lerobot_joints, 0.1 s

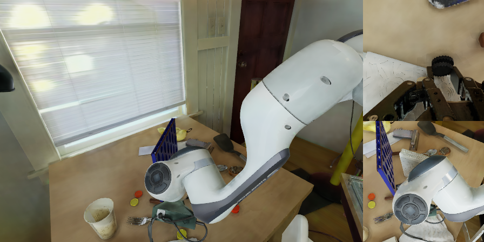R joints 30 51 -14 -91 -33 129 124, 661 97 26, 10 -57 -81, 98 18 -1, 30. Camera 429 522 601, 42 -78 -47, -89 -45 -7
{"j1.pos": 30.0, "j2.pos": 51.1, "j3.pos": -13.9, "j4.pos": -90.9, "j5.pos": -32.7, "j6.pos": 128.6, "j7.pos": 123.7, "grip.pos": 34}

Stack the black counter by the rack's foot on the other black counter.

{"j1.pos": 30.0, "j2.pos": 52.5, "j3.pos": -14.0, "j4.pos": -89.3, "j5.pos": -32.5, "j6.pos": 128.1, "j7.pos": 124.1, "grip.pos": 47}
